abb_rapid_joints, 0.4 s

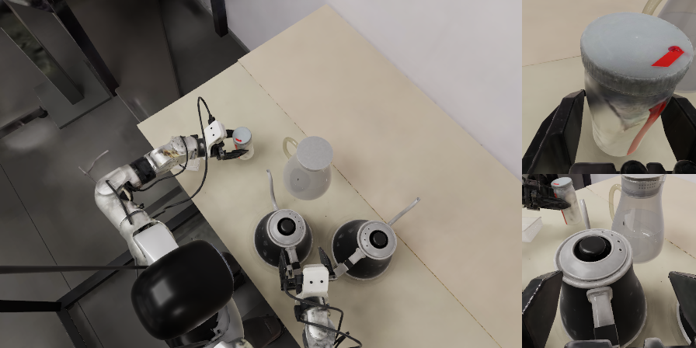R joints -29 -48 -18 -45 82 71 10, 240 -49 201, 47 82 -34, 85 -52 -7, 79. L joints 15 70 14 -4 -66 9 -21, 308 286 113, 89 -29 -35, -30 -95 1, 50. Camera 102 -88 996, 21 29 -94, 81 -59 0
T_ROB_R: MoveAbsJ [-29.1,-48.4,-18.4,-44.6,82.4,70.6,9.6], vmax, fine, tool0;
T_ROB_R: g_MoveTo 78.6;
T_ROB_L: MoveAbsJ [14.9,70.4,14.5,-4.4,-65.9,9.2,-21.0], vmax, fine, tool0;
T_ROB_L: g_MoveTo 49.8;

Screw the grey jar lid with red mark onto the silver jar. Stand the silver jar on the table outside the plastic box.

T_ROB_R: MoveAbsJ [-9.2,-51.4,-30.6,-44.5,62.9,59.9,33.0], vmax, fine, tool0;
T_ROB_R: g_MoveTo 81.8;
T_ROB_L: MoveAbsJ [0.6,68.9,5.6,11.1,-63.4,10.4,-21.0], vmax, fine, tool0;
T_ROB_L: g_MoveTo 7.1;
